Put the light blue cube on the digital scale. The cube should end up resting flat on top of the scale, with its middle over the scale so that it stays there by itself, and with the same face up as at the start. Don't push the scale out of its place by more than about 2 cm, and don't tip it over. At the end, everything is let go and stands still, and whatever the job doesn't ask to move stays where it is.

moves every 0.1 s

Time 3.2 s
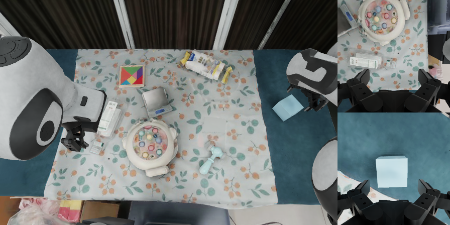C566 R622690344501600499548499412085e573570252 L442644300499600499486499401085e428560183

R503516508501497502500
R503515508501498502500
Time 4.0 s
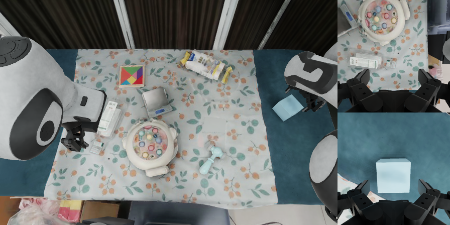C566 R623694346501600500550499413085e574572254 L442644300499600499486499401085e428560183

R501505504
R501504503
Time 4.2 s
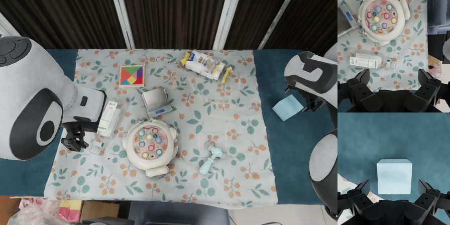C566 R623695346500600500550500413085e574572255 L442644300499600499486499401085e428560183

R501503502
hold
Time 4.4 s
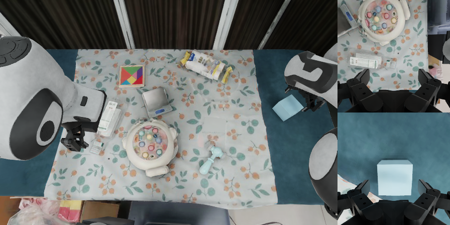C566 R623695346500600500550500413085e575573255 L442644300499600499486499401085e428560183

hold
hold
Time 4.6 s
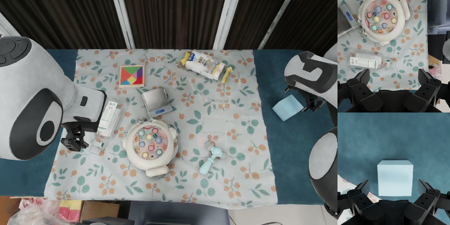C566 R623696347500600500550500414085e575573256 L442644300499600499486499401085e428560183

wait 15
R499511498
R499522497
R499534497
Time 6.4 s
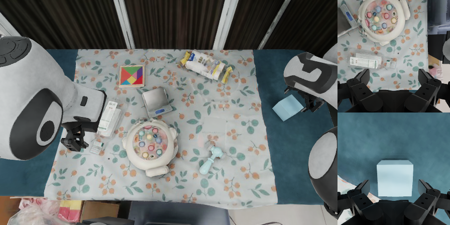C566 R623697346500600500550500413085e575574256 L442644300499600499486499401085e428560183

R500542499
R501541500
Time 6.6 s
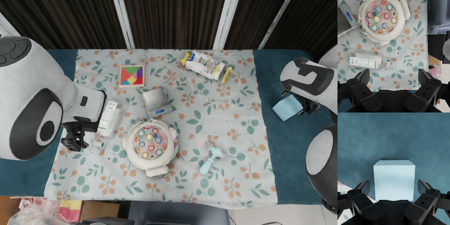C566 R623703346500600500550500413085e576576258 L442644300499600499486499401085e428560183

R502536502
R502526503500500500460
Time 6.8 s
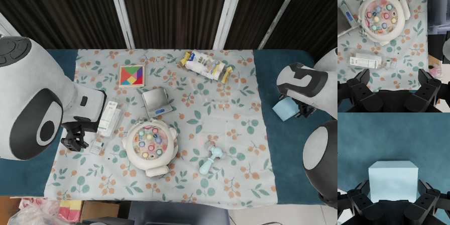C566 R623708345500600500550500413083e576578260 L442644300499600499486499401085e428560183

R502517504500500500460
R502508505501499500460
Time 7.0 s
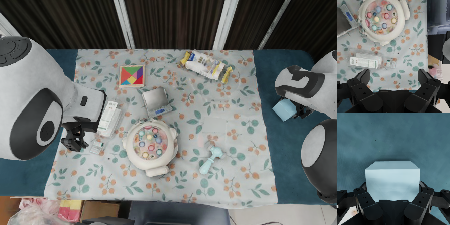C566 R623710345500600499550499413068e577579261 L442644300499600499486499401085e428560183

R502502506501499500460
R502500506501499500460
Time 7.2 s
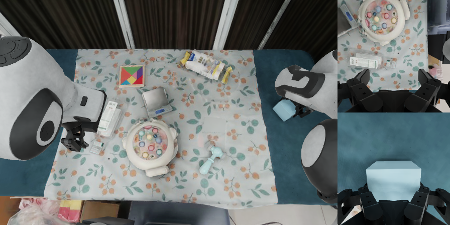C566 R623710345500600500550500413062e577579261 L442644300499600499486499401085e428560183

R502500505501500500460
R501492504500500500460
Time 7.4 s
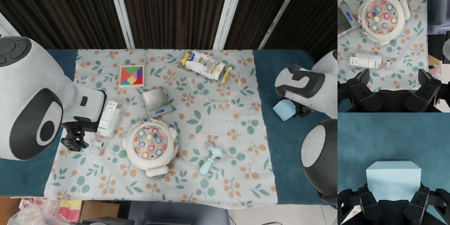C566 R623710345500600500550500413062e577579261 L442644300499600499486499401085e428560183

R500483504500500500460
R490469504
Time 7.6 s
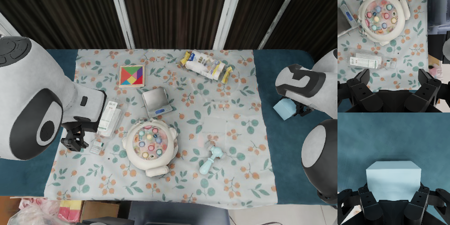C566 R623708346500600501550500413062e576578260 L442644300499600499486499401085e428560183

R480456503
R466458502
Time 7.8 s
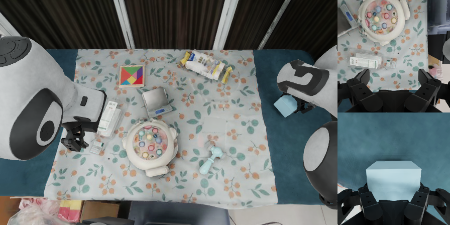C566 R621703348500600502550502414062e575576258 L442644300499600499486499401085e428560183

R455465500
R449476496
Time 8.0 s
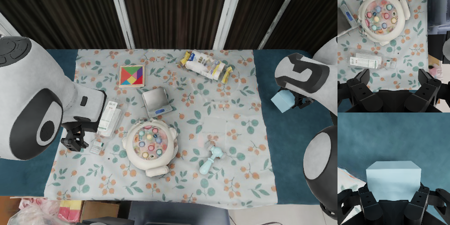C566 R615697350499600503550503414062e573573256 L442644300499600499486499401085e428560183

R462487492497500499490
R463494491497501499490
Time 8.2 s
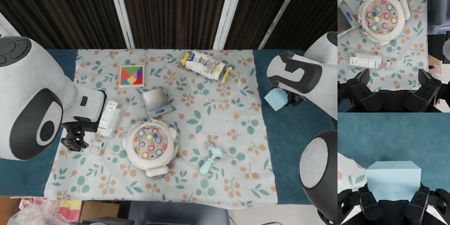C566 R608695351499600503551503414062e570571255 L442644300499600499486499401085e428560183

R463497491497501499490
R458498493497501499490
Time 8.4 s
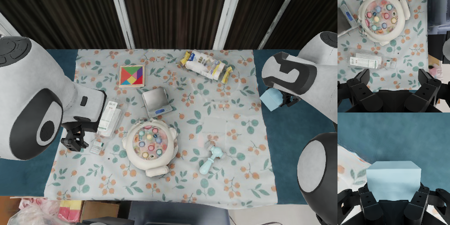C566 R603695350498600502551503414062e569570254 L442644300499600499486499401085e428560183

R466498494497501498490
R464498495498501498490
